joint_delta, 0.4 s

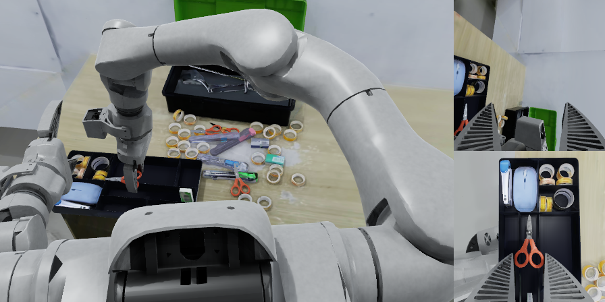R joints 16 15 -116 -60 88 -63 25, 464 156 87, 2 10 -99, 98 -19 0, 49. L joints 126 -12 -10 -167 -96 12 56, 440 266 277, 93 3 -36, 36 2 93, 119. Camera -169 -13 903, 65 -5 -76, -8 -100 0

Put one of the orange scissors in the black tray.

R475505488510493515490497
